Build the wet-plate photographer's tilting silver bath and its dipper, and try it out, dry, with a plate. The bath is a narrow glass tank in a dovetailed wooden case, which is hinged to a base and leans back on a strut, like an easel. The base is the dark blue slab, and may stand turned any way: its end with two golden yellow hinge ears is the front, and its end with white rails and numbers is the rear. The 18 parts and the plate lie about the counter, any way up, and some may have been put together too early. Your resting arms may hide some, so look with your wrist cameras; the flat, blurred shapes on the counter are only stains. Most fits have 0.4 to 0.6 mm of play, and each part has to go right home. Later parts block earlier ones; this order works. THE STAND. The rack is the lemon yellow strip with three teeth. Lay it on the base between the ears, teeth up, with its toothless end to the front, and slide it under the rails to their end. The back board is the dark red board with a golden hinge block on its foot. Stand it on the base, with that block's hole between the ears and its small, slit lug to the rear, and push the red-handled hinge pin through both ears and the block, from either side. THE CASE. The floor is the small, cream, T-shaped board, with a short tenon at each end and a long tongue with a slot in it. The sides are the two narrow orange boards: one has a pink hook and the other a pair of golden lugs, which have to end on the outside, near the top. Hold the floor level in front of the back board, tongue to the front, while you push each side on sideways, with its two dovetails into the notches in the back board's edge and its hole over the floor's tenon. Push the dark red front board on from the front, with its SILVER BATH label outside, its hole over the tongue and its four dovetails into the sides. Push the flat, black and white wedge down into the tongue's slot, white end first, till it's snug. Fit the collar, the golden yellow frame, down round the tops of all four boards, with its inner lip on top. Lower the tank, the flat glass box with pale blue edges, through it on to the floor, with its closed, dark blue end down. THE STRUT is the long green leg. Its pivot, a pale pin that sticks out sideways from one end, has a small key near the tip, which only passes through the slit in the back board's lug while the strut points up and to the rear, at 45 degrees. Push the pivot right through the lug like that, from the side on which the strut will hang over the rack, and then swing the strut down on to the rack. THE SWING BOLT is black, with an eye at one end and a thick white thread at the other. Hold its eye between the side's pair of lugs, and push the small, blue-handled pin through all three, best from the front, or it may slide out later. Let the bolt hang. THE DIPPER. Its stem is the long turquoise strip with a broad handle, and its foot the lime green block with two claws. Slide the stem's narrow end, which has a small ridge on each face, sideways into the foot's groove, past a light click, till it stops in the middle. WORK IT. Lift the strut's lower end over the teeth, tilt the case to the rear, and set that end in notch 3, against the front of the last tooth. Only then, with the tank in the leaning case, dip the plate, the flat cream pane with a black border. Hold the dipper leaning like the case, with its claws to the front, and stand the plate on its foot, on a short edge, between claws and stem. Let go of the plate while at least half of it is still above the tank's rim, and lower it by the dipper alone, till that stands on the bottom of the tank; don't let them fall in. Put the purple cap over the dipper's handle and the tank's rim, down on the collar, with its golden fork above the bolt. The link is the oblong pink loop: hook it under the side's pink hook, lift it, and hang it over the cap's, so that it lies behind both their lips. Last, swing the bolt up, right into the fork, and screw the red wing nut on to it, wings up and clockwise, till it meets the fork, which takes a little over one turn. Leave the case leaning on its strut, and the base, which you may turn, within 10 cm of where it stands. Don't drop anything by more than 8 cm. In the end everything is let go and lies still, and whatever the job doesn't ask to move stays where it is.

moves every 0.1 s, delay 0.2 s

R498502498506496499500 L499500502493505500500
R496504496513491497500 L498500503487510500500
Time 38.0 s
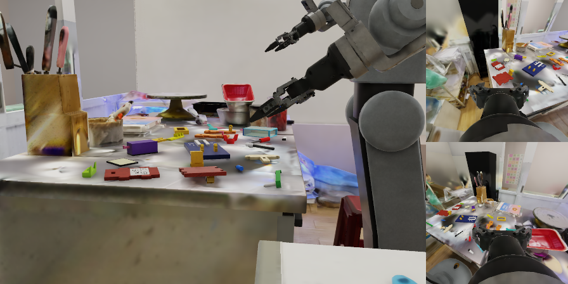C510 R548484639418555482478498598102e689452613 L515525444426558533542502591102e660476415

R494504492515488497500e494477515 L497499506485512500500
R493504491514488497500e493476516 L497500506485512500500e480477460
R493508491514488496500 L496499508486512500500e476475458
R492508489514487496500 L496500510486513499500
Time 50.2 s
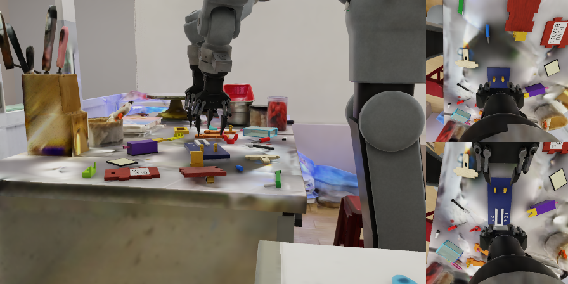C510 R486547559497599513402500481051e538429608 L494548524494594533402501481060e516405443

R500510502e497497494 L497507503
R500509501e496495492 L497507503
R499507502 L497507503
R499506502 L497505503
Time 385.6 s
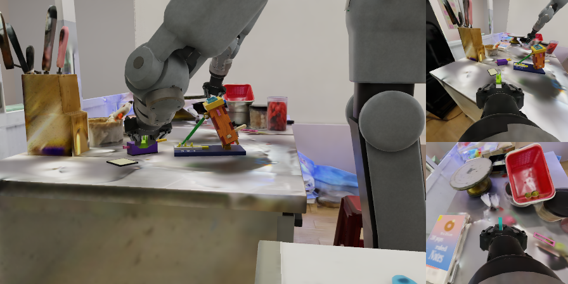C510 R492540655481583552596528490013e554400617 L457539472478552582595495529019e533431399

R497486469493507508490e507483495 L514469514499504496490
R498486468492507507490e504481489 L515470515499503496490
R498483468493506506490 L516471516499503496490e514487490
R498482468493507507490 L517471516500503496490e513489491
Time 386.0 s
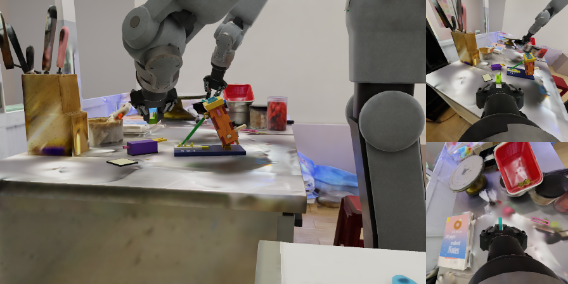C510 R492535642478586545590536476013e559394618 L463527477485555582596489525019e537423396

R497483466493507507490e506483490 L516470518500503496490
R498484465492507506490e503480483 L516472518499504497490
R497482467494506506490 L517473517499504497490
R498489480496504504490 L511484510500502498490
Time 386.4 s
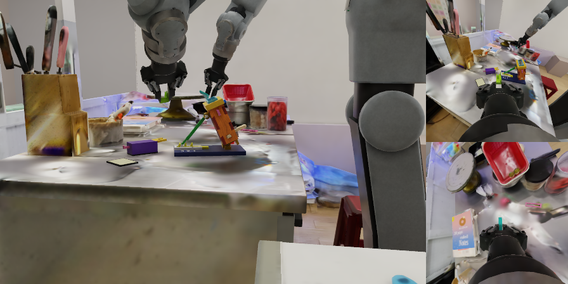C510 R492527628474589538582541460013e561387615 L470514484493557582597483520019e542417393

R499490477495504504490e501486484 L511484511500502498490
R499486472494507505490e501481478 L514480515499502496490
R497481468494506505490 L516472520499503496490
R498488480496503503490 L511482513499503498490
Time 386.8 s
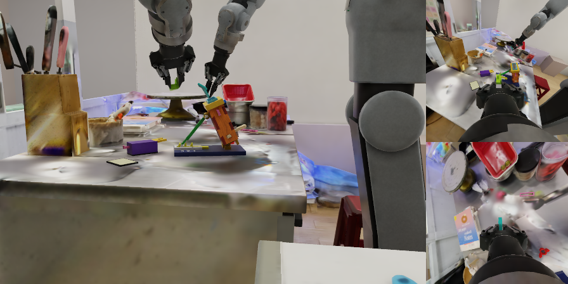C510 R491522617471590533575543450013e563382611 L475506489498559581596479518019e544414393

R498489479496504503490e503488486 L511484514499503498490e502497499
R499486472494507504490e504485483 L514481517499503496490e502496500
R497482467494506505490 L516473523500504497490
R498489479496503504490 L509483514
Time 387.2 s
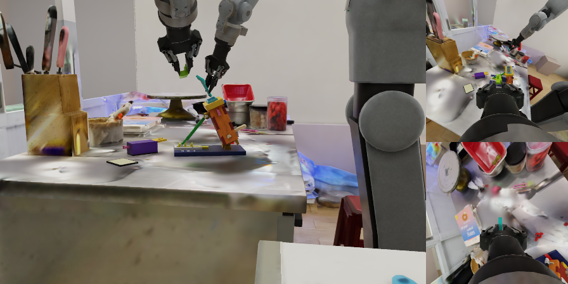C510 R491517607469591529568542440013e565377607 L481499495504560580596475514019e545411393

R498489478495503503490 L510485515499502498490
R499486472493507504490e506489490 L513484519498502496490
R496481466493507505490e507487488 L515478525499504496490
R498488479496503503490 L509486515500503498490
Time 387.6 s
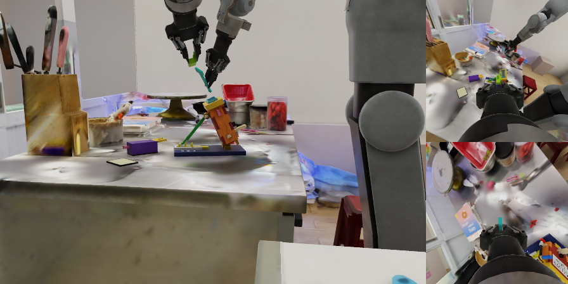C510 R491513598467591524562540432013e567374605 L485493501508561579595471512019e545408395

R498489479495503503490 L506490512499502498490
R499486472493507503490 L507490515499502497490
R497482465492507504490 L509487519499503498490
R497488478496503503490 L505492511
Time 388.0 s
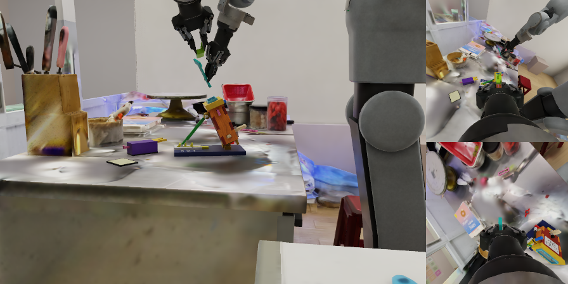C510 R490508588465592519554536424013e569371603 L489488507514562578594467509019e543404398

R498489479495504503490 L504494510499501499490
R499486472493507503490 L504495511499501498490
R497482466492507504490 L504493514499502498490
R497488478495504503490 L502496508
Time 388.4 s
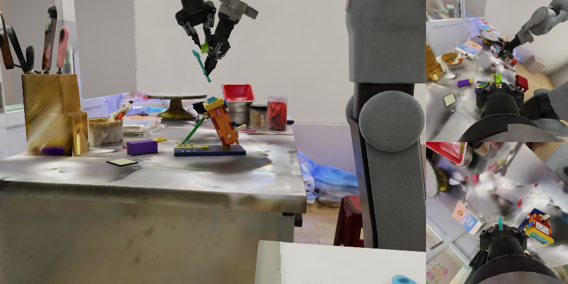C510 R490503578463592514546531416013e571369601 L491486512517562576593465508019e540402401

R498489479495504502490e502501506 L500497508500501499490
R499486472492507502490e502502507 L501498510
R499484466490508503490 L502498512500501499490
R498483467490508503490 L501500513
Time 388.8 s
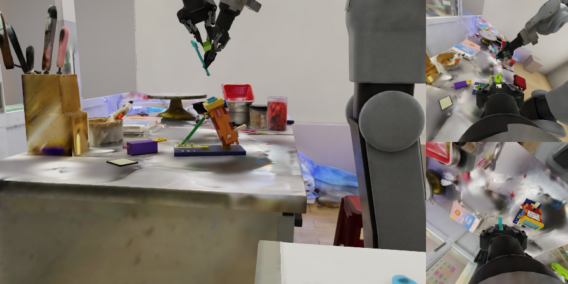C510 R489497567461592508537524410013e573368601 L492485516519562576593463506019e538400405

R498482466490508503490 L500502514
R497485471492507503490e499505508 L499502512
R497485472491508503490e498508512 L499500506
R499486469488509501490 L499499502
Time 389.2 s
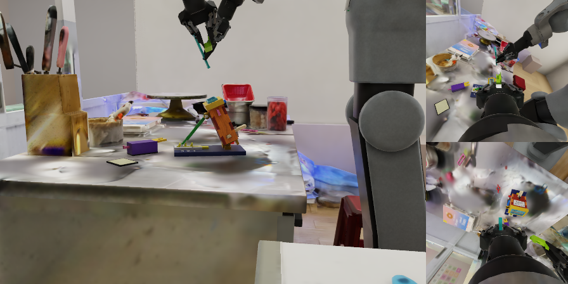C510 R489490553457590500523511403013e574368602 L493486521521563575592462506019e536400407

R499489476491507501490 L499499501
R497489482492507502490
R498490483492507501490e498507510
R498491484493506501490e497508512 L499498501
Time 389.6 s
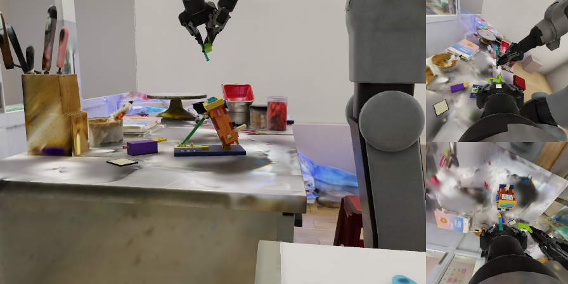C510 R488486544456589493511498401013e573369604 L493486521521563575592462506019e535400408

R499494486493505501490 Le500495504
R499495490494505501490 Le500494504
R500496492494504500490
R500498493495503499490
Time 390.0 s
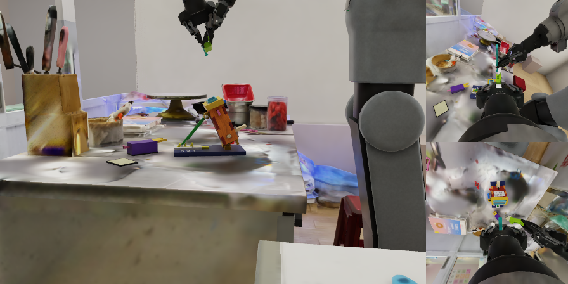C510 R488483539454588489505489401013e573371606 L492485522520562575593463506019e535399409

R500498494496503500490
R499497495496503500490
R500497495496503500490
R499498495496503500490
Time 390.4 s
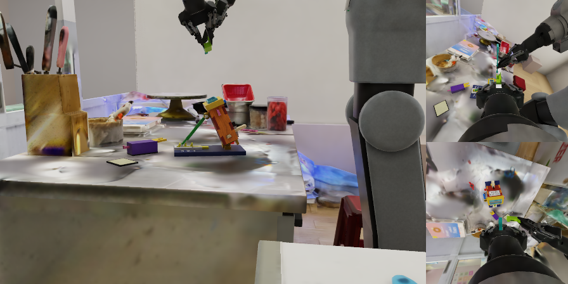C510 R488482537453587485500484401013e573371608 L492485522520562575593463506019e535399409

R501499495497502500490
R501500497
R501500498e498504504
Re498504504
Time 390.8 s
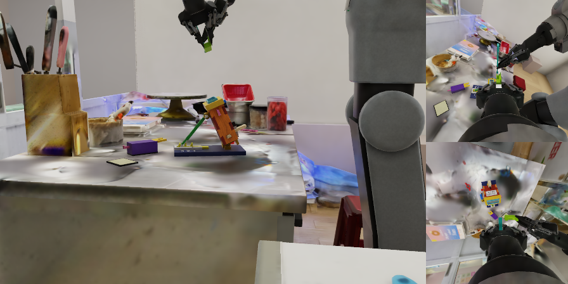C510 R488482536453587484498480402013e573372609 L492485522520562575593463506019e535398409

hold
hold
hold
L500501502500499501490
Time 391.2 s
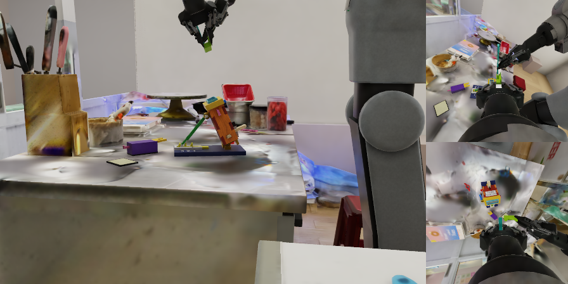C510 R488482536453587483497480402013e573373609 L492485522520562575593463506019e535398409

L500501505
L502501505500499501490
L501501504
L502500503
L501499503
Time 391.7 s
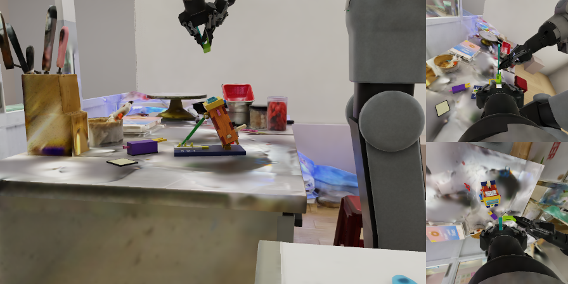C510 R488482536453587483497480402013e573373609 L492486523518563576593464508019e535398409

L501500503
L501500503
L501501503
L501501503
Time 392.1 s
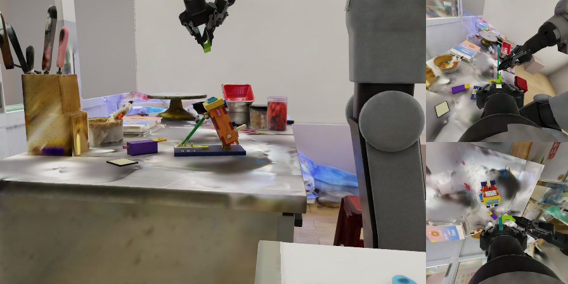C510 R488482536453587483497480402013e573373609 L492486524518563576593464508019e535398409

L500501504
L500501505
L500501506
L500501507
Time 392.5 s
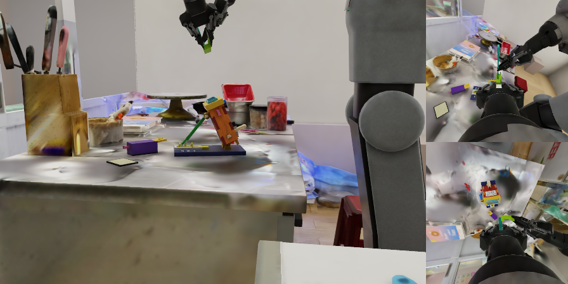C510 R488482536453587483497480402013e573373609 L492486525518563576593464508019e534398410

L500501507
L500501506
L500501506
L500501507
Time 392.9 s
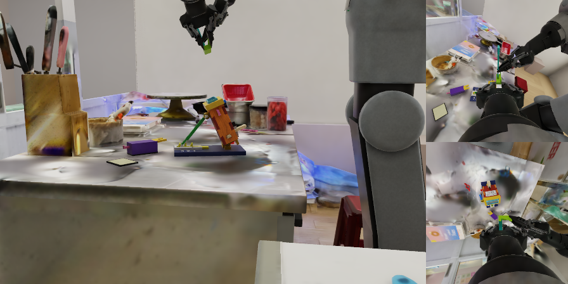C510 R488482536453587483497480402013e573373609 L492487527518563576593464508019e533398412

L500501507
L500501507
L500501507
L501500505
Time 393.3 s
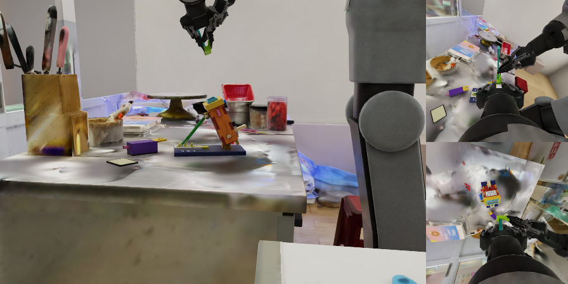C510 R488482536453587483497480402013e573373609 L492487530518563576593464508019e532398413

L501500504
L501499504
L502499504
L502500503
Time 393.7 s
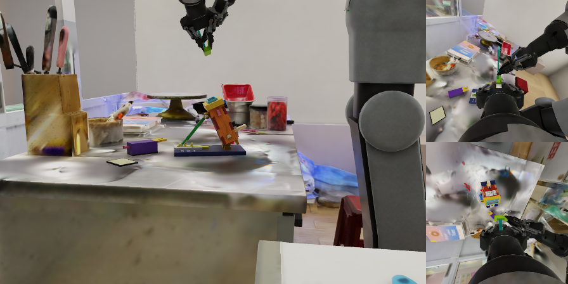C510 R488482536453586483498480402013e573373609 L492487531518563576593464508019e532398414

L501500502
L501499502
L501499502
L502499502
L501499501
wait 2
R500500500500500500540
R500500500500500500540
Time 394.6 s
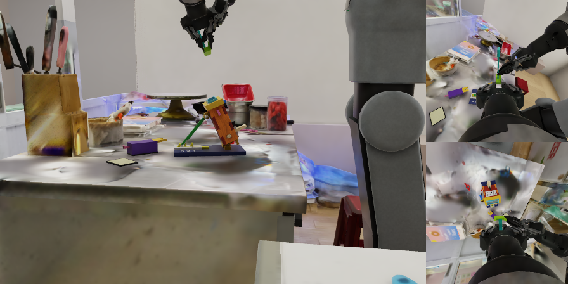C510 R488482536453587484497480402013e573373609 L492487532518563576593464508019e531398414

R500500501500500500538
R500500501500500500519
R498495502500500498507
R496490503500499497500
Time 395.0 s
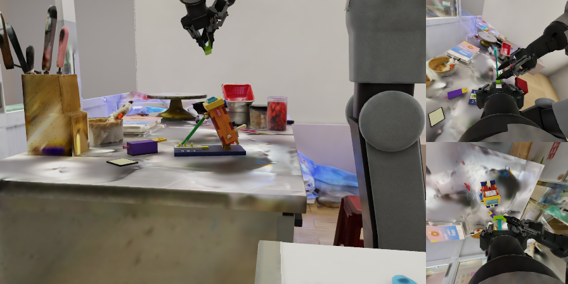C510 R488482536454587483498480402056e573373610 L493487532518563576593464507019e531398414

R489482504500499497500
R488479505500500497500
R487477505500500497500
R488478505500499497500
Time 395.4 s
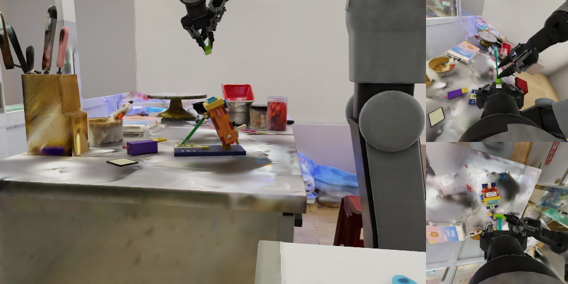C510 R486477537459589482498480402057e573373610 L493487532518563576593464508019e531398414

R487478505500499497500
R488478505500499496500
R488477505500499496500
R487477505500500497500e494504500
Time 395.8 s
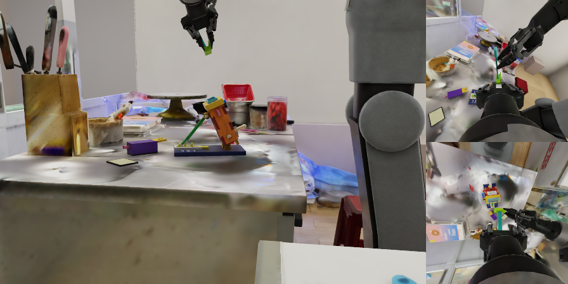C510 R483468539466592481499480402057e573372609 L493487532518563576593464508019e531398414

R490486503e495504502
R495496500
hold
hold
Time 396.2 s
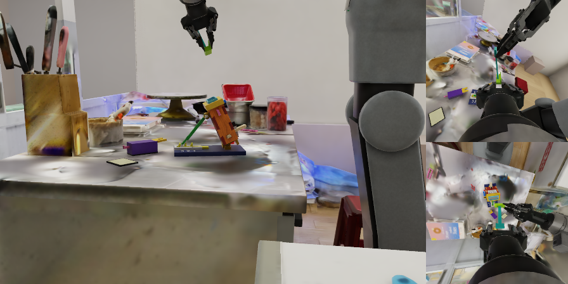C510 R480464540468593481499480402057e572373609 L493487532518563576593464508019e531398414

hold
R498501500500498498493
R497501500499497496493
R496501500499499497494
R495501500499499497500
R496502500499497496500e487512503
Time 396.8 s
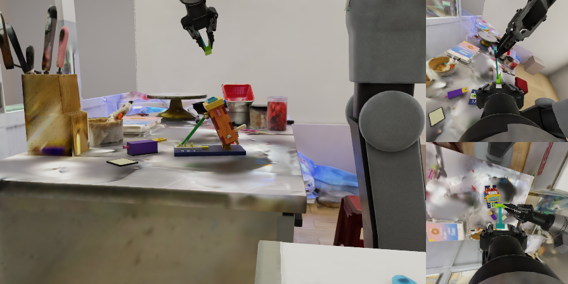C510 R480464540472594479501479402051e570375609 L493487532518563576593464508019e531398414

R496501500500498497500e488513506
R497500499500500499460
R499499499499500500460
R499500500500500500461
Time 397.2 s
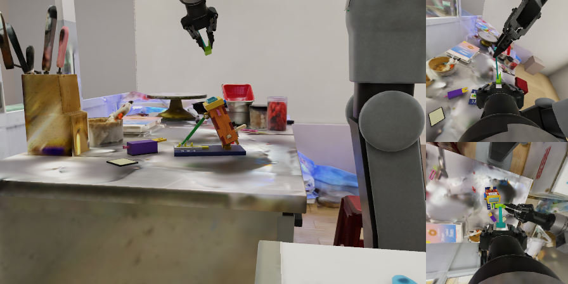C510 R479465540476595479502478402039e567377610 L493487532518563576593464508019e531398414

R499500500500500500467
R499500500500500500467
R500500500500500500467
R500499500
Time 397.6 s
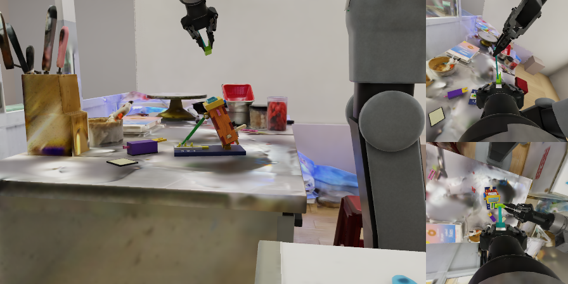C510 R479465540477595478502478402033e566377609 L493487532518563576593464508019e531398414

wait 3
R500507504503507499490 L500500500500500500514
R501514507506513497490 L500500500500500500509
R503522511509515496490 L501499500500500500507
R504526512508515496490e486505490
R504528512508514497490e484512495 L499496495
R507531508506513496490 L497492490
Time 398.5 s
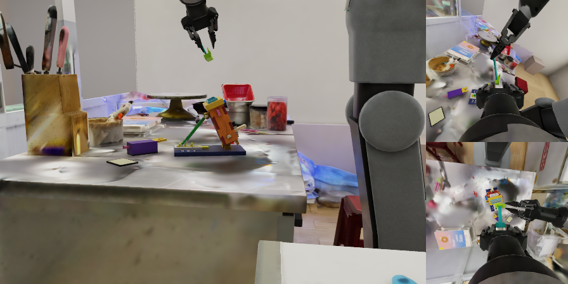C510 R478473545477597495477490403033e563376603 L493487532518563576593464507027e532398413

R506527504505510497490 L494486481500500500540
R504523504505508498490 L492482475499499500540
R504520503503505499490e488513500 L483493472494494501530
R503518502502503499490e488516506 L477506473490491502511
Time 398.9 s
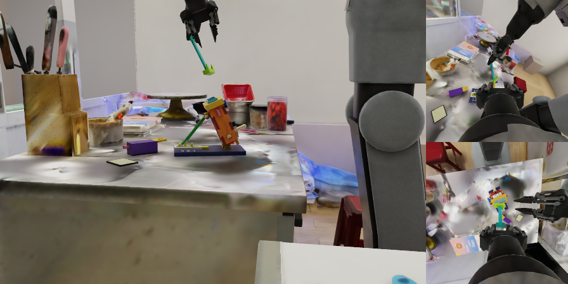C510 R480482547480598504464496407033e558379601 L492482525519563576593464507056e535397411

R504514500 L482510479491493501500
R502512499 L482514483492494501500e500487512
R501513499 L478521483491493501500e496486517
R502515500e492514507 L476523482491493501500
